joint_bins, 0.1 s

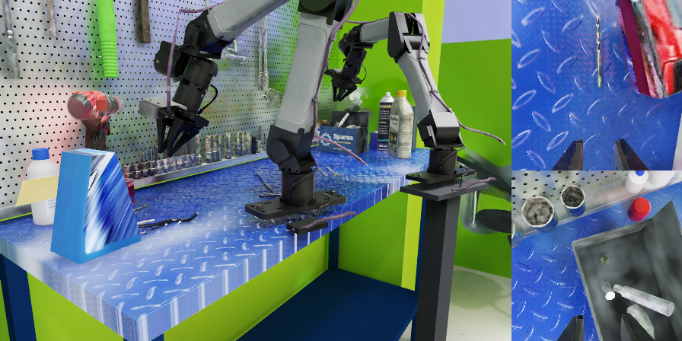R joints -17 124 124 -60 -8 -17, 518 -367 206, 52 -2 -86, 1 -100 3, 20. L joints 29 76 51 -48 -20 -90, 209 407 122, 8 43 -90, 84 46 29, 17. Camera -555 672 241, 83 -52 -21, -53 -85 -1

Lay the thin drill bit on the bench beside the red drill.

128 128 128 128 128 128 53 128 128 128 128 128 128 48
